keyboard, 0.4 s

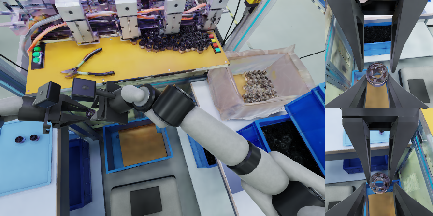R -151 399 148, -78 62 -9, -11 0 99, 34. L -176 407 145, 84 53 10, 12 0 -99, 25. Camera 652, 8 92 39, 100 -9 0

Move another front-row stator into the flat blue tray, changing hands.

R> d11 r9 e1 x1 L> a12 r8 s2 q1 x5
